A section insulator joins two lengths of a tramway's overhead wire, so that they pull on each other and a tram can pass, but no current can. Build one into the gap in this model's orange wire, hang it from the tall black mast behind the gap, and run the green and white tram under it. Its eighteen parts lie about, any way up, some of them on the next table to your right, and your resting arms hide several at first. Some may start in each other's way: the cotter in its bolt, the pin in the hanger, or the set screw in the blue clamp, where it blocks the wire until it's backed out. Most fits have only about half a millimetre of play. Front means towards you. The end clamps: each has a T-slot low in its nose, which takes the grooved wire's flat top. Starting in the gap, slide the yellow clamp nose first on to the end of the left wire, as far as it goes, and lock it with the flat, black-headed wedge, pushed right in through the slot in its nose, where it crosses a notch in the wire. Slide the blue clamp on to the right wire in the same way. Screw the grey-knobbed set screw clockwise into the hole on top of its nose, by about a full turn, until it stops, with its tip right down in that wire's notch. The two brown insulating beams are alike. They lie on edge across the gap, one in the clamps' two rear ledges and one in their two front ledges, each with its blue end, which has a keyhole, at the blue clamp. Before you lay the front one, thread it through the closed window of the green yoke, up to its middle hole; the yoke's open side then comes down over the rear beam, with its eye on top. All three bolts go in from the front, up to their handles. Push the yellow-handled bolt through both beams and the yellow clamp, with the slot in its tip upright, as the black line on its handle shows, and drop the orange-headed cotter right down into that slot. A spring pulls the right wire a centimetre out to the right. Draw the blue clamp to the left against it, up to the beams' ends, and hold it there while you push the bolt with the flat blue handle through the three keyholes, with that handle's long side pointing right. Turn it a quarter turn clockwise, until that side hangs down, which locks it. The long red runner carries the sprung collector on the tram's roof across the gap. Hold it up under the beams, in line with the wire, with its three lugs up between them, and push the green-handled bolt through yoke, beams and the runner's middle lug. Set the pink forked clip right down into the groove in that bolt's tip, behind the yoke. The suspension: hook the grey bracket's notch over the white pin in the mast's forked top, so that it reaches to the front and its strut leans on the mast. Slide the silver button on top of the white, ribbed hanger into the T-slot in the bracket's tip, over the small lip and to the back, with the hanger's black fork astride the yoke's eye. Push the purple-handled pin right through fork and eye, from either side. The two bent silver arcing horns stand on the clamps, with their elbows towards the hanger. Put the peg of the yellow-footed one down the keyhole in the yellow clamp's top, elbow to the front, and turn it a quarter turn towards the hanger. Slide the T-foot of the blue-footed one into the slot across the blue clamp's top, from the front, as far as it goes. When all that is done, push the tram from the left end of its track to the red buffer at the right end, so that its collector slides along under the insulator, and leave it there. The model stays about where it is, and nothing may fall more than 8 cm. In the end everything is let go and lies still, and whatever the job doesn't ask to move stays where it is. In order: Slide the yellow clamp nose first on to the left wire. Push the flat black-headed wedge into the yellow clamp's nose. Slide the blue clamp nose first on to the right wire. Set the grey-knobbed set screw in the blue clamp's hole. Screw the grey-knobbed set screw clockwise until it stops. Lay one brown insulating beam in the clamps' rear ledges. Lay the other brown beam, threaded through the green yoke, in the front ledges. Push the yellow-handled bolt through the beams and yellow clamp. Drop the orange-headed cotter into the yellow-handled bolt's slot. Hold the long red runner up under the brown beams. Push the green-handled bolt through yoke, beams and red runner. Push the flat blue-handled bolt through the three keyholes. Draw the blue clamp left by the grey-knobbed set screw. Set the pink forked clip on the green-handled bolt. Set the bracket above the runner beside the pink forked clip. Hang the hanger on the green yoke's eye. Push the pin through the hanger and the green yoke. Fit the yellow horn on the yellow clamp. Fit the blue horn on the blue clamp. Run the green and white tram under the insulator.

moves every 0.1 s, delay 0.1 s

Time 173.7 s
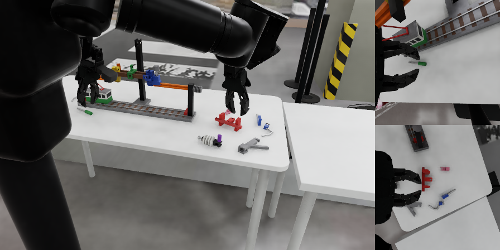C531 R551617476516597520581499441024e529528392 L393626511478597513449500414031e344538456

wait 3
R500508503 L498508502500502500500
R501516505501500501500 L497516504500504500500
R501519504 L495520502
R503519503 L495519501499502500500
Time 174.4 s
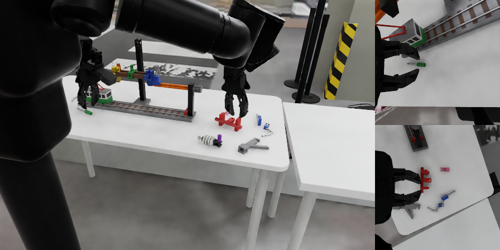C531 R551622478515597522581501441024e527529394 L392631512479597515446501416032e344540456

R503517502 L495517501
R503514502 L495514501
R503507502500500500476 L498507500500499500469
R501502501500500500476 L500502499500500500469
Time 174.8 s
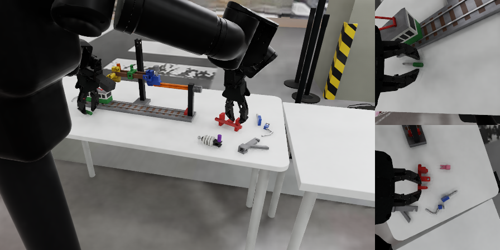C531 R551628479514597521581501441017e525531397 L391636513479597514445500416025e344541455

R501499500500500500483 L500500500500500500477
R500500500500500500489 L500500500500500500487
R500500500500500500489 L500500500500500500487
R501500500500500500489 L500500500500500500486
R501492500 L500493500
R500485500 L500485500
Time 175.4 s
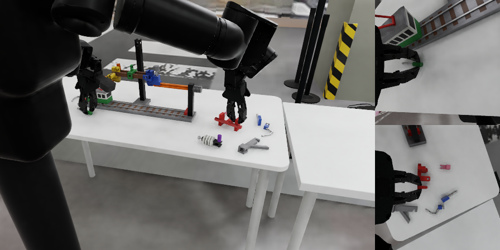C531 R551627478514597521581501442012e526530397 L391636512479597514445500416015e344541455

R501478501 L500477502
R501475501 L501474502
R501479502 L501479502
R500483502 L501483502
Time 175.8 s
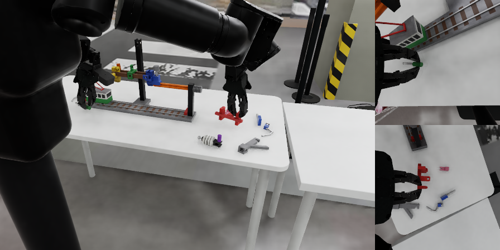C531 R552619479514597521581501441012e527528396 L391627512479597514445500416015e342538456

R500491501 L500490501
R501496501 L501495502
L500498501
hold
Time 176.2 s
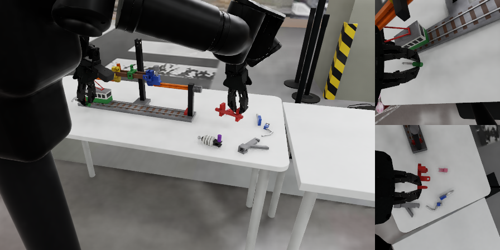C531 R552617479514597521581501442012e528527395 L391625512479597514445500416015e340537457

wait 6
R488501500500496500490 L499495491501503499490
R477501499500493500490 L498490482502506499490
R457503498500487500490 L500483469504511497490
R445503498500483500490 L504476460506516495490
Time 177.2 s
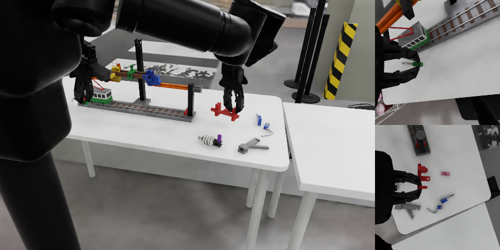C531 R543616479513596523586500450012e528528393 L390620507482596520439505421015e332535455

R432504498500479500490 L508471456506520494490
R427504497500478500490 L513469456506523493490
R425505496500477500490 L518469463506524492490
R424505496500476500490 L520471466506524492490
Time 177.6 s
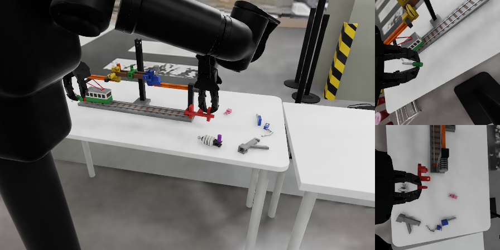C531 R515617478506596526598500478012e528531392 L394607491500594533419519444015e316530451

R424505496499476500490 L523473474505523491490
R424504496499477500490e483519517 L525475479504523491490
R427502497500478500490e481519518 L527475489504522490490
R429503497500479501490 L528477495503522490490
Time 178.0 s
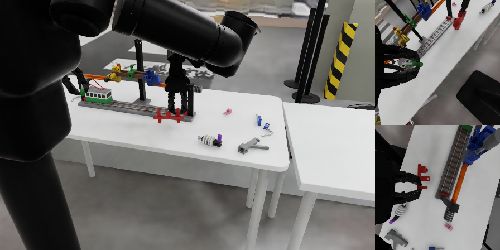C531 R485618477497596526599500511012e522536398 L405597483525590535409534475015e307525447

R443505497500483501490 L528480505502522490490e492481500
R454507498500486501490 L528483512501522490490
R474513499500492500490 L524486521501520491490
R486518499500496500490 L523489526499519491490
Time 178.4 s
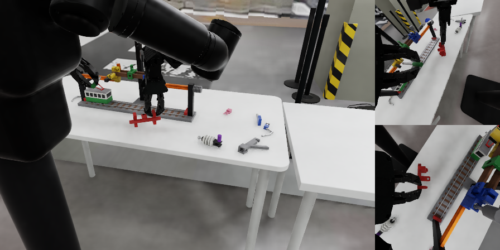C531 R467621477492596526595500531012e516541403 L417590485548584523413548506015e305519448

R496518498 L520493529499515493490
R497515496 L515496531499511494490
R498508498 L510499525498508496490
R497504498 L506500523499505498490
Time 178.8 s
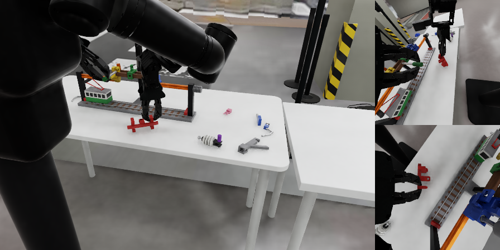C531 R467626477492596525595500531012e515542404 L425588494559580511420556521015e311516453

R497502499500500500514 L503500513
R498501498500500500512e502496501 L500501505
R498501498499500501509e502496501
hold
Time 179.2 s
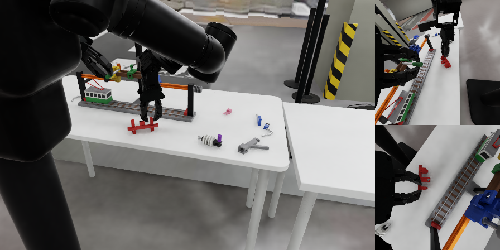C531 R466626477491596525595500531021e515542404 L426587498560579510421557523015e314516455

hold
hold
hold
hold
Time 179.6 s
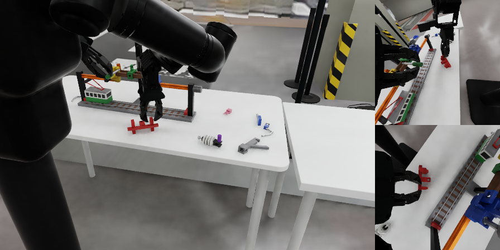C531 R466627477491596525595501531022e515542405 L426587498560579510421557523015e314516455

hold
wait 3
R501501500496500498500
R501501501491501496500
R501500504488501495500
